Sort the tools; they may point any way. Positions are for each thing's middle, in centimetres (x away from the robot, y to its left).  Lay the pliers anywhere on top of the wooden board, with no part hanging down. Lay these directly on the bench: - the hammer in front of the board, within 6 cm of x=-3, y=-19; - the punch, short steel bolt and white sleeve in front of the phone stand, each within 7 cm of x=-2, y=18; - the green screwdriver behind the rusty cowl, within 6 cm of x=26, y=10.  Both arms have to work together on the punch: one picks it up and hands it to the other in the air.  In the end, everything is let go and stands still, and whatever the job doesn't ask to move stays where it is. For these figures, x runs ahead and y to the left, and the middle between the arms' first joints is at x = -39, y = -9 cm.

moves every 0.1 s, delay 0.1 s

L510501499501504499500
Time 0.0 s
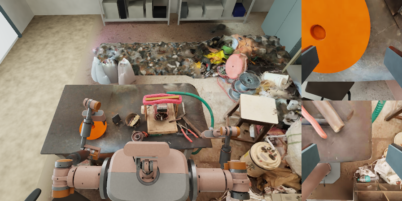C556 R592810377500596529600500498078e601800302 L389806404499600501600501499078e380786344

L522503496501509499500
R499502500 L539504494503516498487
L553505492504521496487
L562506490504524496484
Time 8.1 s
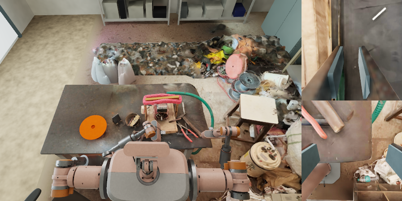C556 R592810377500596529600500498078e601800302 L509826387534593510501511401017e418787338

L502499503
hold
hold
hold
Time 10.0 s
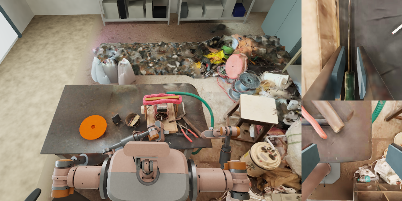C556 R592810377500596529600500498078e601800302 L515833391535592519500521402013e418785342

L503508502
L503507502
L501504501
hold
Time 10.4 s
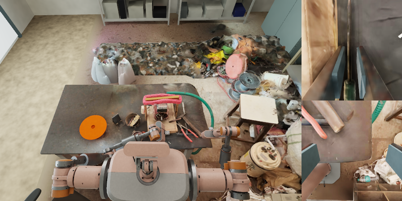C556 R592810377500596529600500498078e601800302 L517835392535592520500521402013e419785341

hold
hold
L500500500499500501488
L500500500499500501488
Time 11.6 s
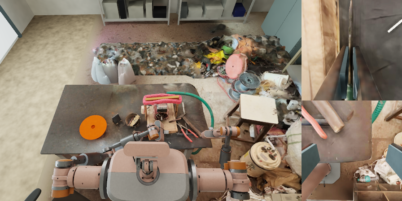C556 R592810377500596529600500498078e601800302 L513827390534592519500520402004e418785343

L499495498
hold
hold
L493493498
L486486496
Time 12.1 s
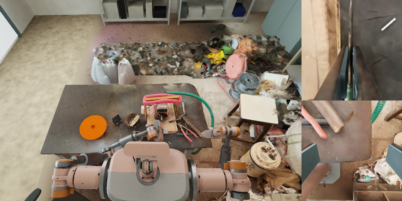C556 R592810377500596529600500498078e601800302 L511825389534592519500520402004e415785343

L469481498499499499497
L454480500498497499497
L443481503498496500497
L441482503498497499497
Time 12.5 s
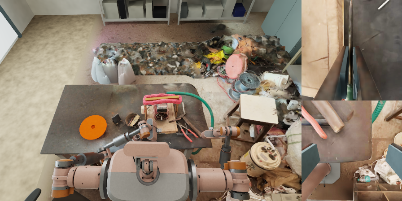C556 R592810377500596529600500498078e601800302 L495817389534592518503518402004e405787344

L439483504498497499497
L439483504498496499497
Re507499500 L439482504498496499497
Re508499500 L439482504498496500497
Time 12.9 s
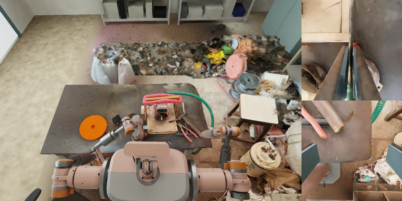C556 R591810377500596529600501498078e601800302 L471810391534592517508515401004e389788343

L440482508497496500497
L441483512497496499497
L444482524498496499497
L448482532498496500497
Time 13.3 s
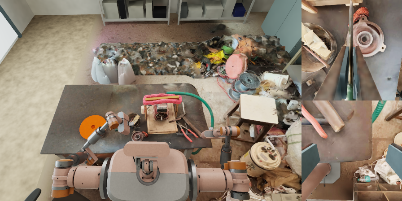C556 R592810377500596529600500499078e602800302 L447804396534593514512511401004e375785345

R492500503499505501494 L457483543498495500497
R483500507498509503494 L463485550498495499497
R468501513496516505483 L474491556497495499497
R458502518494523506485 L481496560497495499497
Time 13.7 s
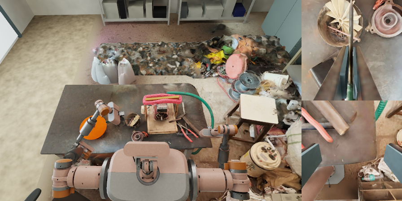C556 R586811380501597526598504483063e594800307 L432799416533593513519507402004e370777353

R448502522494526507479 L497507559497495500497
R445502523493527507483 L510515558497495500497
R444502523493528507481e451486529 L522523552497496499497
R444501523493528506485e457483527 L527526549497496499497
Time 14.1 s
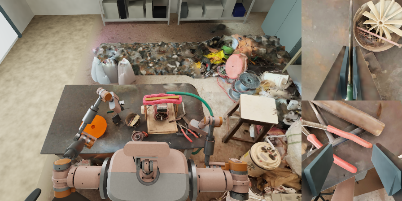C556 R565812389499599516582510443036e574796319 L435804439534593512525503403004e377767363

R445501523493527505488 L529533542497497500497
R445501524493528504492 L529538539498497500497
R446503526493527504500e465476526 L522546524
R447503528493525503500e475474529 L516550511
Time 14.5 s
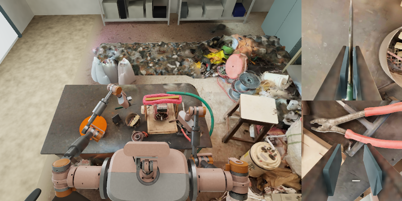C556 R544813400497600507549508413024e558788330 L447819455534593512528501404004e390760370

R461506534495516501500 L510542502
R472508538497508501500 L506531499
R485507531498504501500 L504519499e502496503
R492505522e514490521 L503512499e499495504
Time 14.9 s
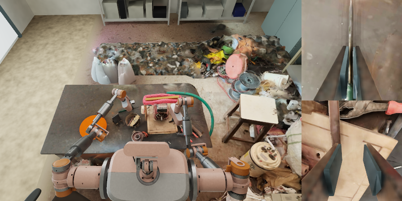C556 R532816414496600502534504406024e553779340 L449834455533594510529500404004e394760370

R497502511e516497513 L501506500499500500527
R503501504 L500501500499499500527
L501499500500500500513
hold
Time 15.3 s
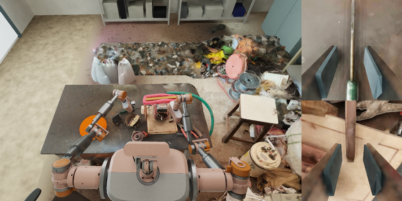C556 R532817417496600502533503406024e556777344 L449835455534594510529500404030e394759371

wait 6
R499501500
R499502501
R500502501
R500503501e516502505
R500503501e520503507
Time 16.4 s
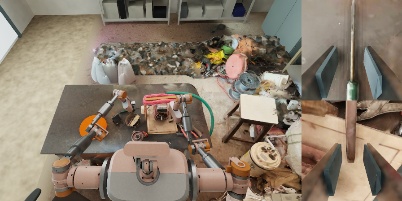C556 R531817417495600502533503406024e557777344 L449835455533594510529500404030e394759371

R502503501501500499500
R501502501
hold
R500502501e513500506
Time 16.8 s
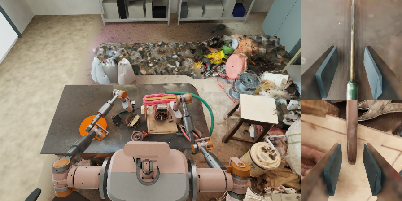C556 R532818417496600503533504406024e562778346 L449835455533594510529500404030e394759371

R499503501e516500507
R502503501
R501503500
R500503500
